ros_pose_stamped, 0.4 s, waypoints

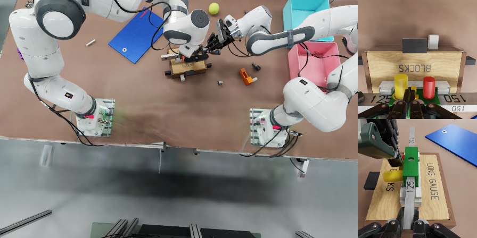R 375 -112 114, -15 70 -70, 97 23 2, 15. L 322 -21 141, 17 5 -98, -26 97 0, 1. Camera -246 9 1035, 22 1 -98, 6 -100 0
right_pose: {position: {x: 0.3746, y: -0.1123, z: 0.1145}, orientation: {x: -0.571, y: -0.724, z: -0.247, w: 0.297}}
right_gripper: {position: 0.0148}
left_pose: {position: {x: 0.3223, y: -0.0208, z: 0.1409}, orientation: {x: -0.129, y: 0.988, z: 0.012, w: 0.089}}
left_gripper: {position: 0.0012}

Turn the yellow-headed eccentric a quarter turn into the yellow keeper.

right_gripper: {position: 0.0000}
left_pose: {position: {x: 0.3204, y: -0.0186, z: 0.1228}, orientation: {x: -0.130, y: 0.988, z: 0.010, w: 0.085}}
left_gripper: {position: 0.0016}
